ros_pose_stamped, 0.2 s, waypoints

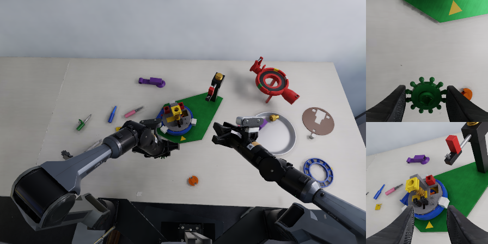R 273 -87 227, 72 51 -47, 30 -84 -46, 34. L 208 112 109, 4 -24 -97, 3 -97 24, 41. Camera -17 24 871, 42 2 -91, 5 -100 0
right_pose: {position: {x: 0.2733, y: -0.0867, z: 0.2267}, orientation: {x: -0.856, y: -0.029, z: -0.430, w: 0.285}}
right_gripper: {position: 0.0337}
left_pose: {position: {x: 0.2082, y: 0.1121, z: 0.1088}, orientation: {x: 0.992, y: 0.019, z: 0.019, w: 0.122}}
left_gripper: {position: 0.0409}

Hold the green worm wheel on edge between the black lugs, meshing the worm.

right_pose: {position: {x: 0.2783, y: -0.0370, z: 0.2287}, orientation: {x: -0.819, y: 0.050, z: -0.461, w: 0.337}}
right_gripper: {position: 0.0232}
left_pose: {position: {x: 0.2365, y: 0.1184, z: 0.1624}, orientation: {x: 0.965, y: 0.148, z: 0.037, w: 0.214}}
left_gripper: {position: 0.0295}
